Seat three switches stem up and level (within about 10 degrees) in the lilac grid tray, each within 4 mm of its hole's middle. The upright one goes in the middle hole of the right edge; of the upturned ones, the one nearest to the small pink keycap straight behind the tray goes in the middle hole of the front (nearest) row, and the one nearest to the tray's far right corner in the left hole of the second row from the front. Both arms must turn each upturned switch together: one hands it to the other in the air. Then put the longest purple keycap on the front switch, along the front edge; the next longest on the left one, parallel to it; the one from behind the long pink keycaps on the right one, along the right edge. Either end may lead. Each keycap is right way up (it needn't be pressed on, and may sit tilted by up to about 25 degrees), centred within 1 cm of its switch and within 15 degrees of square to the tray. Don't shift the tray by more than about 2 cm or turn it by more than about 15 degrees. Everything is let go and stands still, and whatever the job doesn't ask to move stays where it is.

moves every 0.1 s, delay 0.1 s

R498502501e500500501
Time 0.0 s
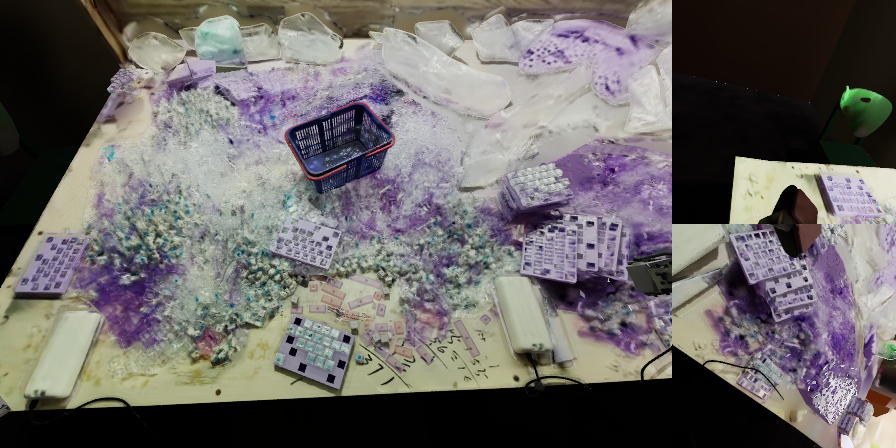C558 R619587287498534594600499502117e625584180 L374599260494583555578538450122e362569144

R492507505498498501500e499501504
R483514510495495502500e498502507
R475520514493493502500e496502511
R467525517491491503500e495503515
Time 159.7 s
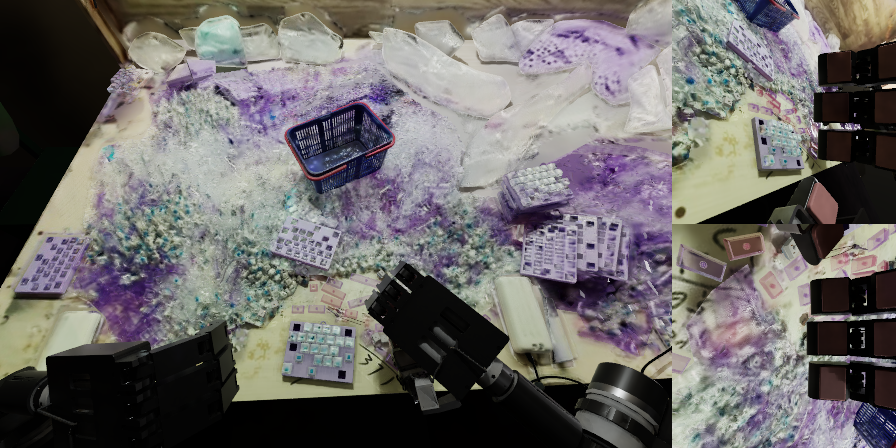C558 R524639280421562499499501600020e636584199 L460618254574542448434535434031e375585192

R423510478488496493500e437507508
R437502477491495495500e450503505
R461499483494496498500e470500503
R485498494e489500501
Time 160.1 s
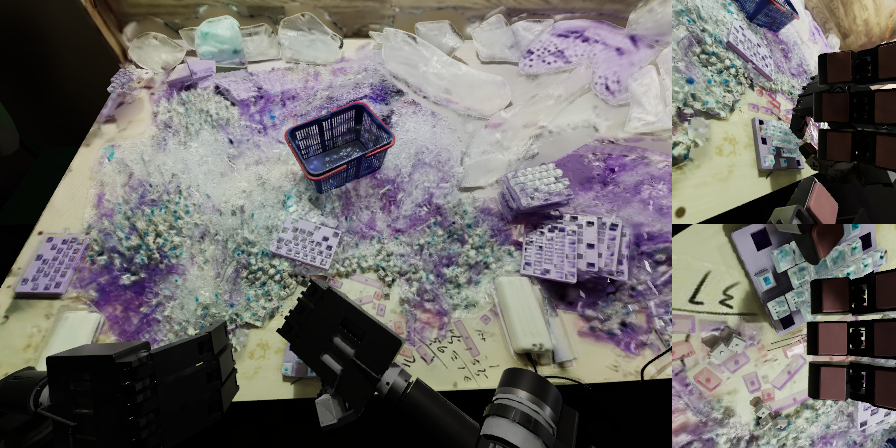C558 R496644271429569485495517598020e612587201 L460618254574542448434535434031e375585192

R497499500
hold
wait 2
R500502499
R500504499
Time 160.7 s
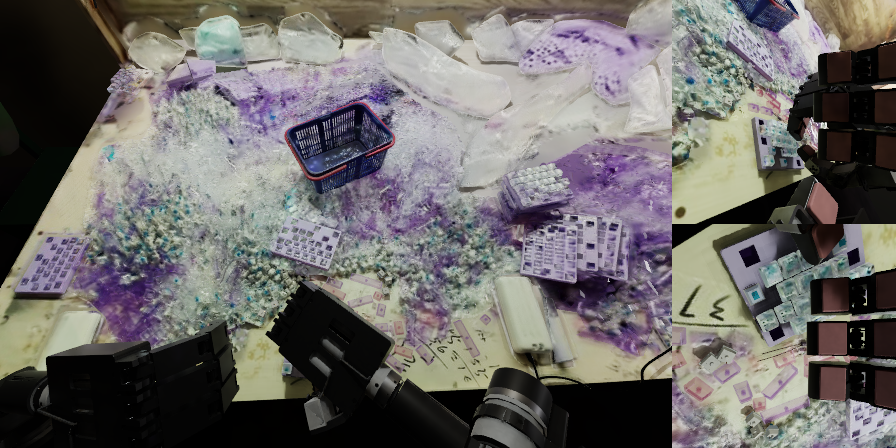C558 R494644270429568484494518598020e610587202 L460618254574542448434535434031e375585192

R500504500
R500503500
R500502500
R500502500
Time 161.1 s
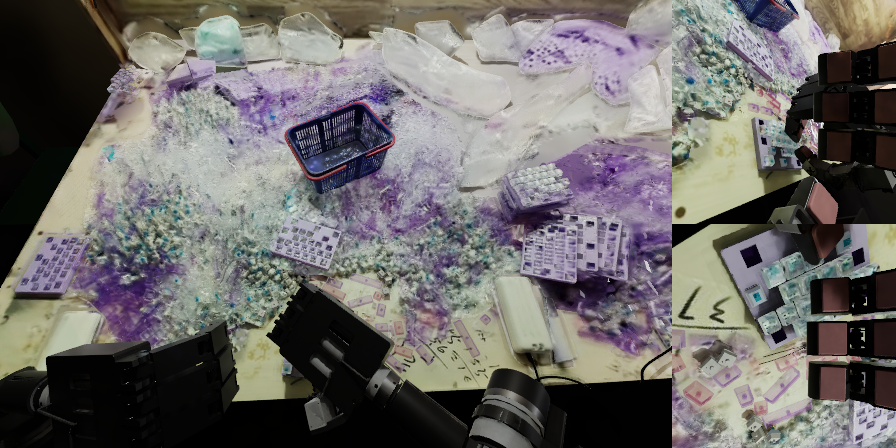C558 R494645270429568483494518598020e610587202 L460618254574542448434535434031e375585192

R500503499
R500502499
R500502500
R500502500
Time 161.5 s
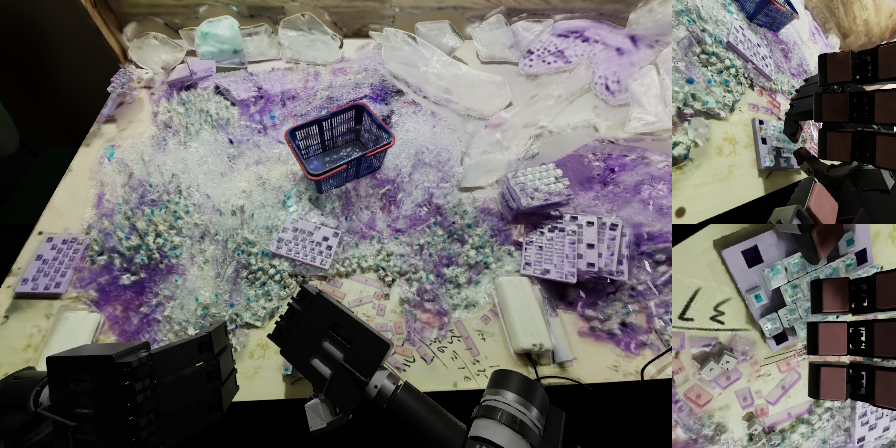C558 R494646270429568483494518598020e610587202 L460618254574542448434535434031e375585192

R500502500
R500502500
R500502500
hold
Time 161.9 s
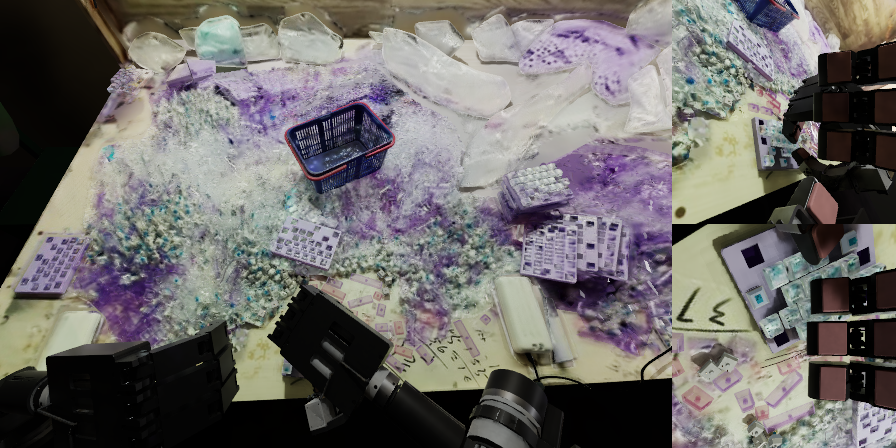C558 R494647270429568484494518598020e610587202 L460618254574542448434535434031e375585192

R500502500
R500503500
R500502500
hold
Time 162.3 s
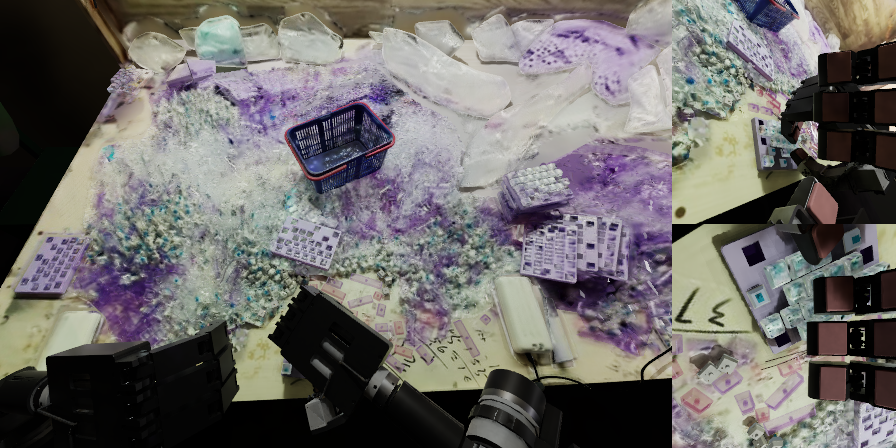C558 R494648270429568484494518598020e609587203 L460618254574542448434535434031e375585192

hold
hold
hold
R500501500
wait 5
R497501502
R495501504
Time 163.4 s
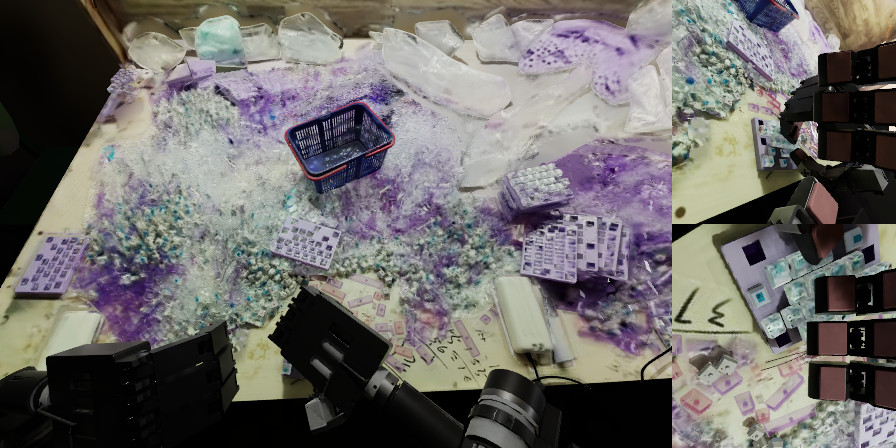C558 R493648270429568483494518598020e609587203 L460618254574542448434535434031e375585192

R495500504
R495500503
R496500503
R498500501
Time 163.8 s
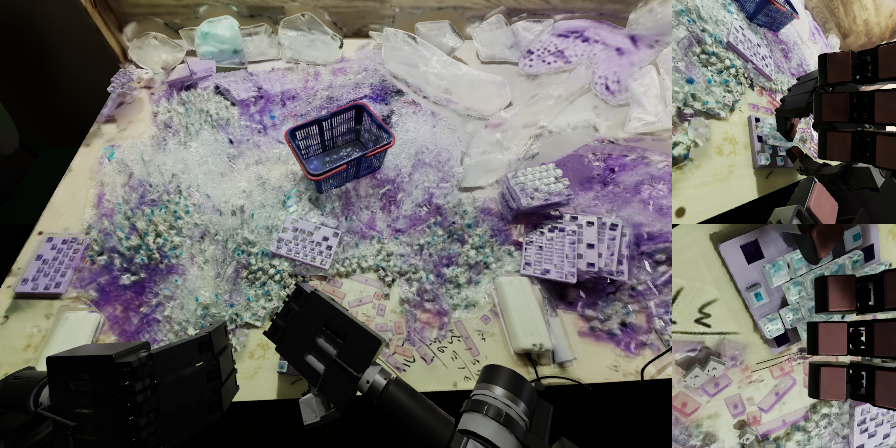C558 R491648272429568483494518598020e607587205 L460618254574542448434535434031e375585192

hold
R500498500
R500496500
R500489500
